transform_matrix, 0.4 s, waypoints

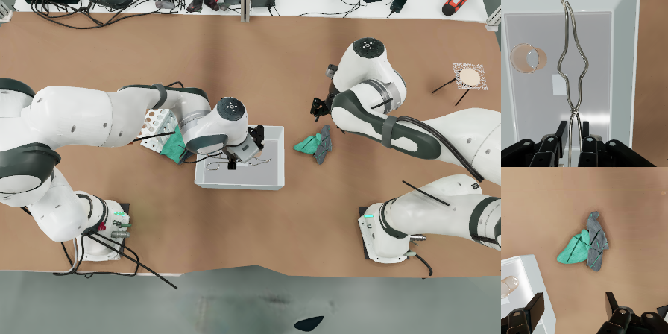R 290 -271 263, 0 0 -100, -28 -96 0, 71. L 194 43 153, -2 1 -100, -100 3 2, 17. Camera -180 -6 1162, 32 -1 -95, 1 -100 2
right matrix: 0.959 -0.284 0.005 0.290 -0.284 -0.959 0.002 -0.271 0.004 -0.003 -1.000 0.263; gripper: 0.071
left matrix: -0.029 -0.999 -0.021 0.194 -1.000 0.029 0.009 0.043 -0.008 0.021 -1.000 0.153; gripper: 0.017

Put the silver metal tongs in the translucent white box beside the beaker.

right matrix: 0.959 -0.285 0.004 0.289 -0.285 -0.959 0.001 -0.271 0.004 -0.002 -1.000 0.263; gripper: 0.072
left matrix: -0.028 -1.000 -0.014 0.191 -1.000 0.028 0.002 0.039 -0.002 0.014 -1.000 0.047; gripper: 0.000
